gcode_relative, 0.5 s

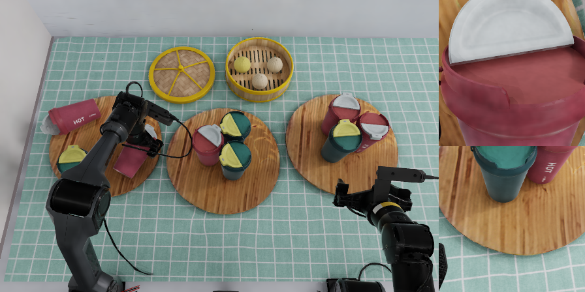R 229 -316 222, 67 -10 -74, -9 -99 5, 99. L 387 260 70, -3 16 -99, -43 -89 -14, 99. Camera 6 1 969, 39 2 -92, 2 -100 -1

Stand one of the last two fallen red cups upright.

T1 G91 G1 X0.0 Y0.0 Z0.0 A0.0 B0.0 C0.0 S99.6
T2 G91 G1 X-1.0 Y2.2 Z-15.2 A0.0 B1.7 C0.3 S99.8
